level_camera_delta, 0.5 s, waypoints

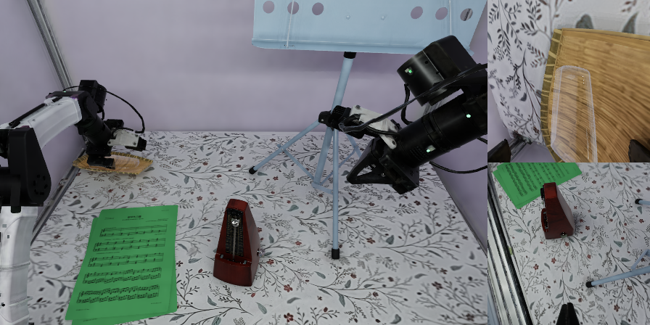R 179 359 383, -56 80 23, 39 1 92, 0. L -382 590 742, 4 91 42, -7 42 -91, 94. Camera 671, 0 65 76, 100 1 0

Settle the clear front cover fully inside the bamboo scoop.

R499500501500500498500 L509497512504501501501
